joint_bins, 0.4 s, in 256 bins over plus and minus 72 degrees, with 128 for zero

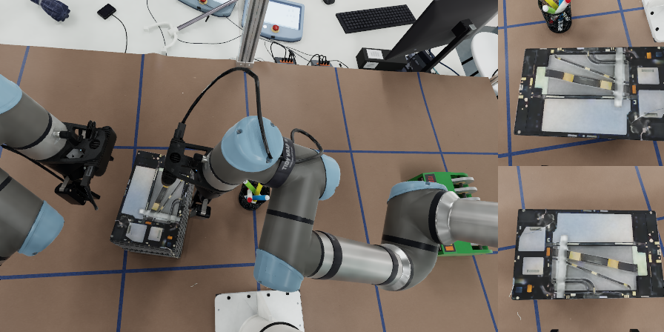R joints 22 -19 92 -105 105 -1, 344 190 318, 5 25 -97, 98 -19 0, 68. L joints -61 -93 -131 -87 -141 53, 384 391 310, -5 -25 -97, -98 19 0, 88. Camera 149 195 980, 36 -18 -92, -7 -98 17

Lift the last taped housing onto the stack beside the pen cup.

128 128 128 128 128 128 255 128 128 128 128 128 128 255
